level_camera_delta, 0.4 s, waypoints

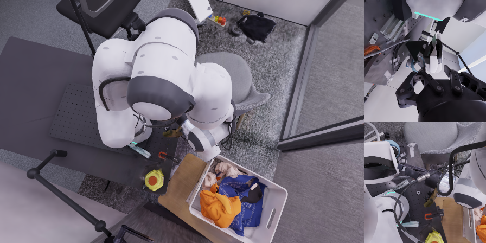R -79 813 335, -60 9 80, -33 -93 -15, 62. Camera 1094, 0 97 25, 100 0 0

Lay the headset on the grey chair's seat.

R480501528500500500501
